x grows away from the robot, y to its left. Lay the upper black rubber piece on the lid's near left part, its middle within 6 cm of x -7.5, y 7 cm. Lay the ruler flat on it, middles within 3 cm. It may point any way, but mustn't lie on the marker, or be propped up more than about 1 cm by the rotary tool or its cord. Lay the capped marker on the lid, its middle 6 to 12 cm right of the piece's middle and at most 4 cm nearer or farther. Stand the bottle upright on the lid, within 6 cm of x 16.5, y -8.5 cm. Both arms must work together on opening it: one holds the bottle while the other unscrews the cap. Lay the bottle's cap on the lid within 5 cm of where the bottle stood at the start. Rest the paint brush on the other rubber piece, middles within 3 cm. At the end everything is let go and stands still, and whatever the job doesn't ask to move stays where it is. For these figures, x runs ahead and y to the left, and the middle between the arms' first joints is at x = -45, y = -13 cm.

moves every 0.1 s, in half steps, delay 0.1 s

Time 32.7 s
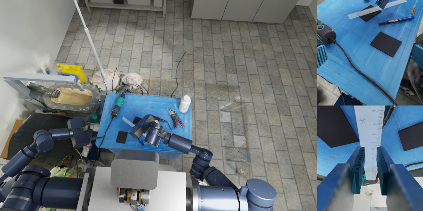C563 R463799365452582533439496421013e558737302 L416780353572561532541500409092e325736268

R413506429
R435528448499500502500
R456548463e468494479
R478542482e485494494
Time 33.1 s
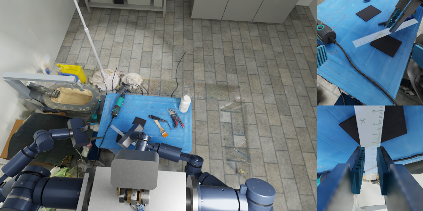C563 R447803352450580533439495421013e548736295 L416780353572561532541500409092e325736268

R497532497
R500516500499500502520
R499504498499500502520
R498500499500500500506
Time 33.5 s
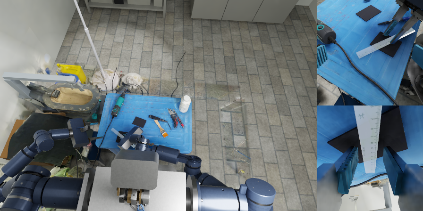C563 R446809351450580533439494421031e545736294 L416780353572561532541500409092e325736268

Re504496509
Re506496510
hold
hold
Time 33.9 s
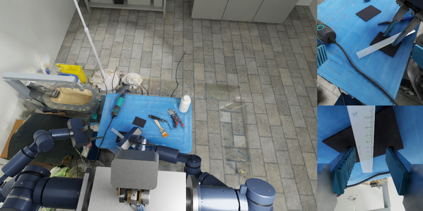C563 R445809351450580533439494421033e546735295 L416780353572561532541500409092e325736268

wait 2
R509466498
R516434496
R551444503499506498506
R590466512498516493506
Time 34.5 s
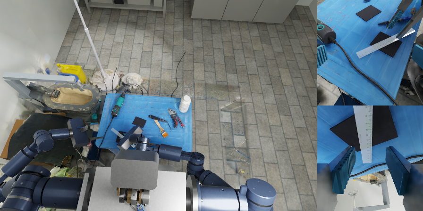C563 R448801350450580532439494421036e551736298 L416780353572561532541500409092e325736268

R604486515498518491508
R607502516496518491506
R610508515494518490508
R610506515496518491507
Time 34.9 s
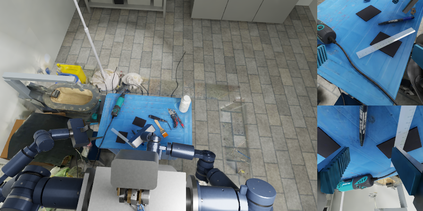C563 R470797353460584537428496430048e566741302 L416780353572561532541500409092e325736268

R610506515496520491508
R610506515494520490506
R610508513494518490508
R608510512496518491506
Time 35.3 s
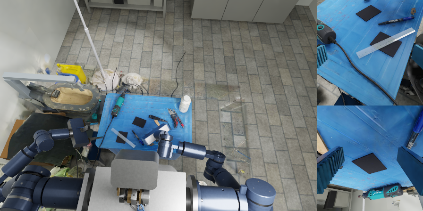C563 R494798356471588539419499442061e579745301 L416780353572561532541500409092e325736268

R602528513497514495500e557526472
R596544511499506498500e562530463
R555530504
R512508501
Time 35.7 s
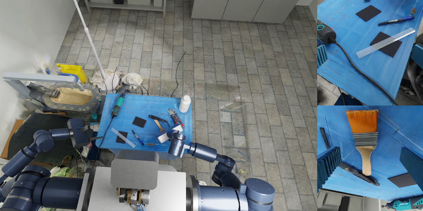C563 R515804359478589539414501449065e591749297 L416780353572561532541500409092e325736268

hold
hold
hold
R495518505500498500486
R493538511500496500486
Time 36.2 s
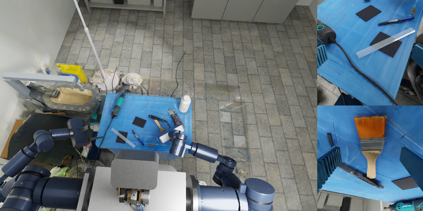C563 R516805359478589539414501449060e592750296 L416780353572561532541500409092e325736268

R493536511
R493526511
R497512505500500500460
R498502499500500500460
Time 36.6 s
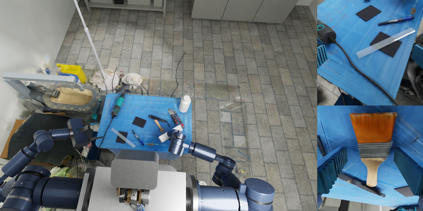C563 R514811362477589539414501448042e591750296 L416780353572561532541500409092e325736268

R498500499500500500479
R498500499500500500481
R500500500500500500481
R500500500500500500481
hold
R504500493
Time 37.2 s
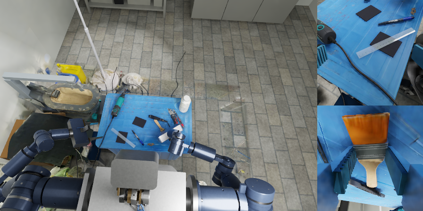C563 R514812362477589539415501448032e591750296 L416780353572561532541500409092e325736268

R510498484
R511498480
R513500483
R509470488
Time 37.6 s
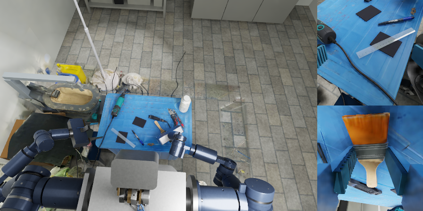C563 R515811359477589539415501447032e592751295 L416780353572561532541500409092e325736268

R506442491
R476442506498498499490
R447454519498494499490
R424476529500490500490
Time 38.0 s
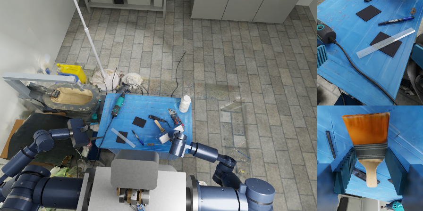C563 R513802358477590538416502446032e590748298 L416780353572561532541500409092e325736268

R412498534499488498490e417472525
R405500537498486499490e409466521
R402502534498486499490
R406504535498488499490
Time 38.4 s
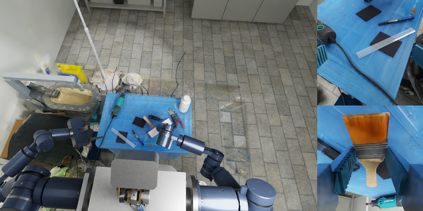C563 R495801366475590535421502439032e573741304 L416780353572561532541500409092e325736268

R406508535498488499490
R436526524500492500490
R462544511
R484540504
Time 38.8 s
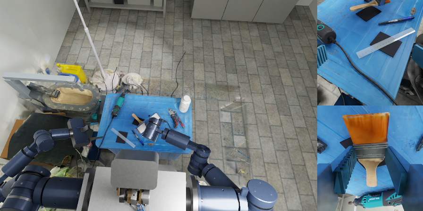C563 R479805373473591532425501434032e556731306 L416780353572561532541500409092e325736268

R494526498
R498512499500498500516
R498502499500498500516e506492510
R500500500500500500506e508492510
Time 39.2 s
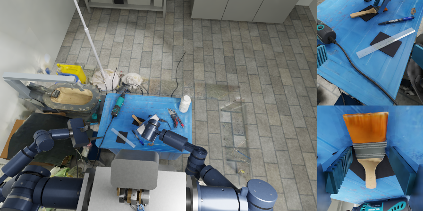C563 R477810372473591532426501433044e552731304 L416780353572561532541500409092e325736268

hold
hold
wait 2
R502466499
R505432497
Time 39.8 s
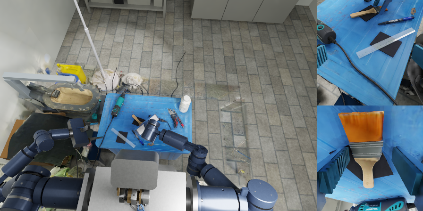C563 R477809372473591532426501432047e553729306 L416780353572561532541500409092e325736268

R532422513500506500500
R550416522500512500500
R572430534499518498506
R582444541499520498506
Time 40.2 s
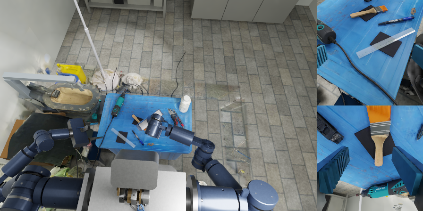C563 R485792375475591533422501437049e562727312 L416780353572561532541500409092e325736268

R586450544500522500505
R586448544500522500500
R586448542498520499505
R586448542498520499500e527496509
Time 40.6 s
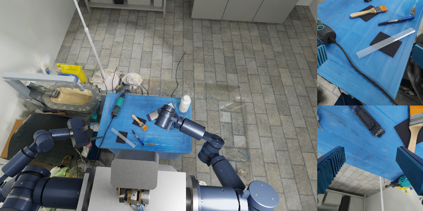C563 R503781384481591536413501451058e573725317 L416780353572561532541500409092e325736268

R586448544499522498500e517496507
R584448541498522499500
R586450542500522500507
R588452544500522500507
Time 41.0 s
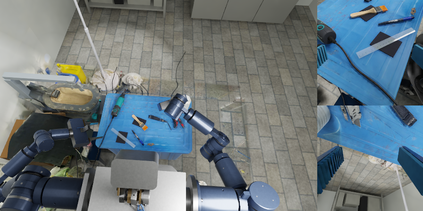C563 R522769393488592538406501466063e579722320 L416780353572561532541500409092e325736268

R590466545498516499500e520486510
R593480546498510499500e521494506
R594498544
R596510544
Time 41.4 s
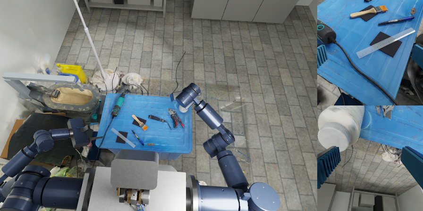C563 R542763403492592538403501476067e584719322 L416780353572561532541500409092e325736268

R555508525
R513500506
hold
hold
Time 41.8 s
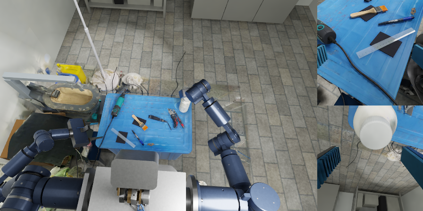C563 R552765407492592538403501477067e590718322 L416780353572561532541500409092e325736268

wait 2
R495522495494500498493
R490542489488498497493
R491540494494498498500
R496534499
R501520498500500500460
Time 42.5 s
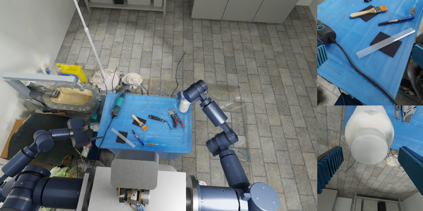C563 R551771406492594533403500476061e587719322 L416780353572561532541500409092e325736268

R501504498500500500460e486508496
R502500501500500500460e486506498
R500502500500500500460
R500500500500500500460
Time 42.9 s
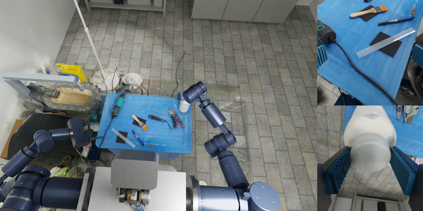C563 R551773406493594534403501476040e586720321 L416780353572561532541500409092e326737268

R500500500500500500460
R500476500 L534500503501492496500
R500450500 L569502506503486495500
R490442489500510500490 L591500510508484494500
R481446476500522500490 L605500511508482494500
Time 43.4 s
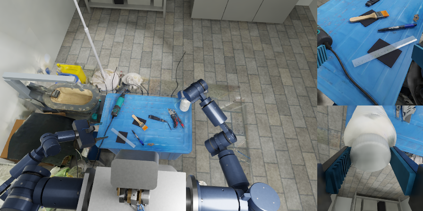C563 R550765404494594533402501479040e584719322 L429781354570559540549500413092e338747266

R465468453501538498490 L609498510506482493500
R453490436501550498490e435530481 L609498510506482491500
R449498428498550499490e424528475 L609500510508480492500
R445496427500554500490 L608500508506480493500
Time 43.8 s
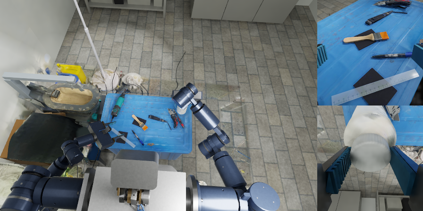C563 R543761394505594534401501510040e576720320 L449781356567553551560502420092e363763260

R446496430500554500490 L608498508504480493500
R447498428500552500490 L610500509506480491500
R469498461500528500490 L605500509506482491500e628484454
R492500492 L608500508504482493500e622474460
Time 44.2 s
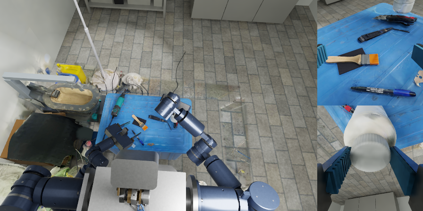C563 R532760380517594530412500547040e562722316 L473781358561547563571502430092e397766249

L608498508506480493500
L608502506506480493500
Re511492507 L605504509504482493500e614438475
Re510492509 L605500518506480491500e571466515
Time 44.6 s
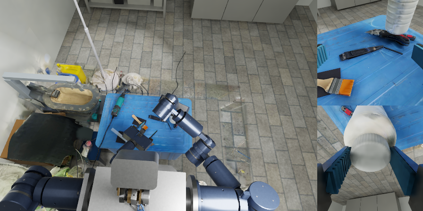C563 R531760379517594530412501548040e561722315 L496782360553542574581500441092e423757242

L599502524508488492500
L599498531516496496500
L591498539518500496500e499520605
L587500546519502497500e492518630
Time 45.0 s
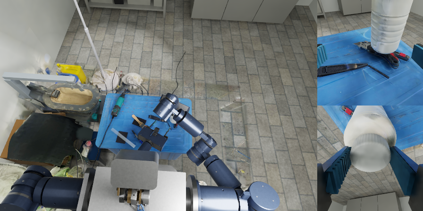C563 R531760379517594530412501548040e562721316 L516783365549534580586496449092e431755251

L546502529511502499500
L507492512507502504500
L500500500
hold
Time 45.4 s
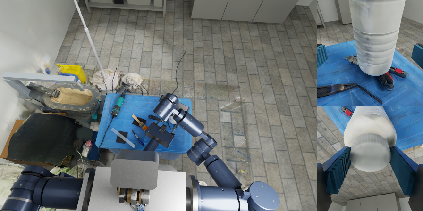C563 R531760379517594530412501548040e562721316 L524782370550528582586499448092e430757265

hold
hold
L518500519
L533500538
L537494547
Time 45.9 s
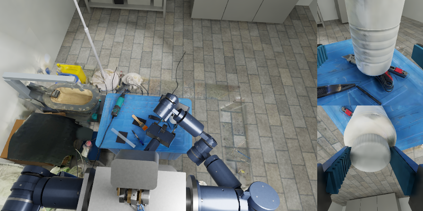C563 R531760379517594530412501548040e562721316 L527784372550528582585499448092e431756270

L537494549e508474602
L528494543e506474586
L520492534
L508498517500500500460
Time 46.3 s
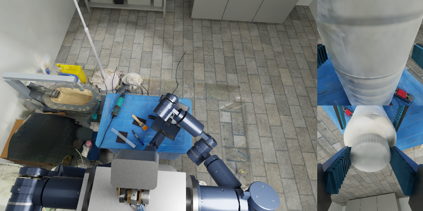C563 R531760379517594530412501548040e562721316 L534783382550528582585499448092e433751286

L501496504500500500460
L500500500500500500460e494500513
L500500500502500501460e494498515
L499500502501500502460
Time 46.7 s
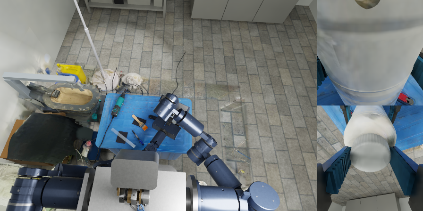C563 R531760379517594530412501548040e562721316 L535783383550528582586498448066e433749290

L500500500499500502460
hold
hold
R498498499500466500490
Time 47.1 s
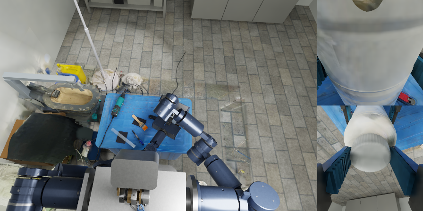C563 R531760379517594530412501548040e563722316 L534783383550528582586499448066e433749291

R500500500500434500490
R502502501500414500490
R502502501500400500490
R502498501500400500490
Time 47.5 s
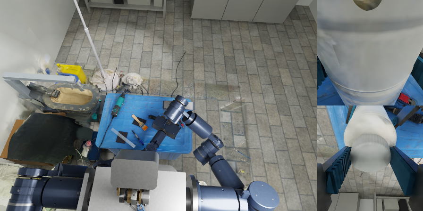C563 R531760379499594534400501494040e573726317 L534783383550528582586499449066e433749291

R502494499500400500490e552502506
R501490498499398502490e539490510
R500486500499398502490
R500484500499408502490
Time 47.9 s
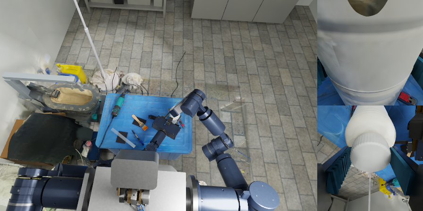C563 R531758379475594522436502423040e585725319 L534783383550528582586500448066e433749291

R500484500498418501490
R500490500498458499490e490472514
R499494502e489498501
hold
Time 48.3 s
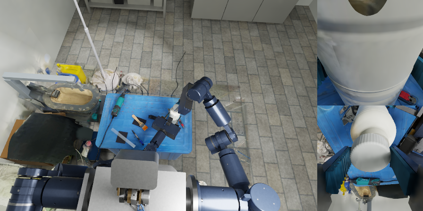C563 R531755380467594508476500403040e587717323 L534784383550529582586500448066e433749291

hold
hold
R500492500
R500482500
R518488526500514500490 L475500516
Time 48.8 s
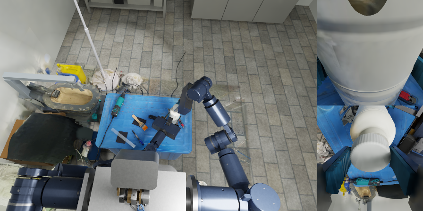C563 R531755380468594508477500403040e587717323 L534784383550529582586500448066e432750291

R536496551500530500490 L450500532500498500490
R545508566502546501490e498500501 L431506542500494500490e448524515
R550518576502558501490e496504499 L423504548500494500490e440524523
R545540566500568500490 L418504551500496500490
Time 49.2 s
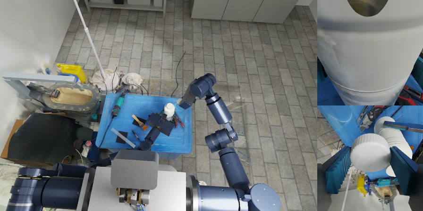C563 R539755391471594517451501413040e587716324 L523783390548528583587499450066e425754292

R537556553500578500490 L419506549500496500490
R533564546500580500490 L421504549500494500490
R532568544501580498490 L419504549500494500490
R523578531501554498490 L421504549500496500490e444506524
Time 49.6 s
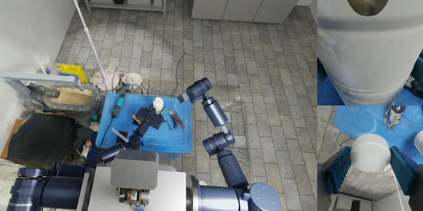C563 R548767403486594531409500458040e585721321 L506784401545528585589499454066e414758295

R515586523500526500490 L421504549500496500490e445502529
R508592510500512500490 L430518544499494502490
R502596501e483534479 L443534535
R499598498 L468540518
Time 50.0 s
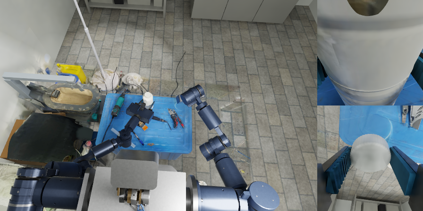C563 R551786407493594533403501476040e581726318 L490787410542528586590499457066e404758299

R499598498 L490542508
R501586498 L499534502
R500572500 L500522500
R500548500 L500510500
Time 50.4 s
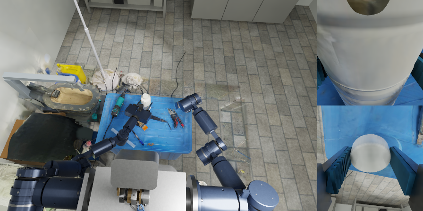C563 R551805407493594533403501477040e577730315 L487795412541529586590499457066e403758301

R500528500
R498514499500500500514 L500500500500500500527
R501504498500500500513 L500500500500500500527
R500500500500498500508 L500500500500500500518
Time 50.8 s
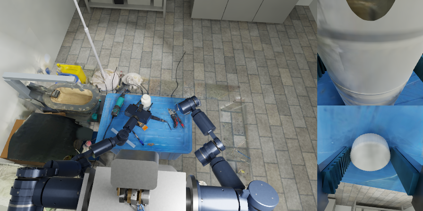C563 R551811407493594533403501477049e575730315 L487796412541529586590500457083e403757301

hold
hold
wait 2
R500474500 L486498474
R500448500 L473496445
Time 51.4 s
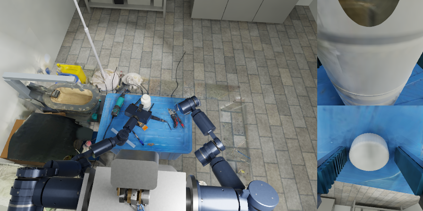C563 R550810407493594533403501476053e576730315 L487794411542528587590500457092e402758300

R502432492 L465494429
R505422483 L461486421
R510422470 L462468419
R513424458 L463450422
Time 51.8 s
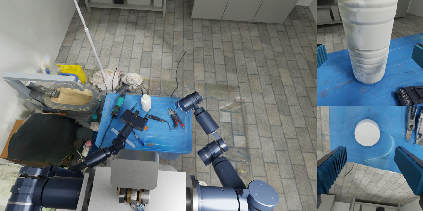C563 R550794404493594533403501475053e580732315 L480790396542527587590500457092e394765286

R509460473 L479472455
R502492494 L495498488
hold
hold
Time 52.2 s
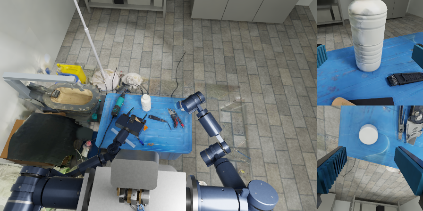C563 R551787399493594533403502475053e583734313 L476785388542528586590499457092e388767279

hold
hold
hold
hold
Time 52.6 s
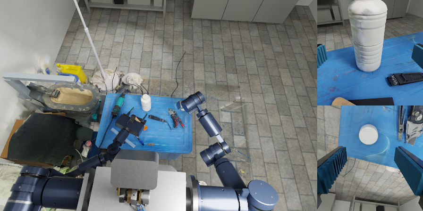C563 R551787399493594533403502475053e583734313 L476785388542528586590499457092e388767279

hold
hold
hold
hold
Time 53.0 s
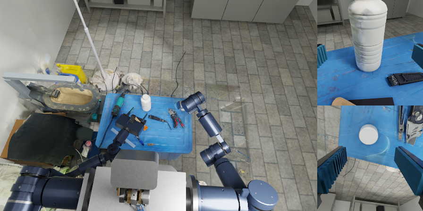C563 R551787399493594533403502475053e583734313 L476785388542528586590499457092e388767279

hold
hold
hold
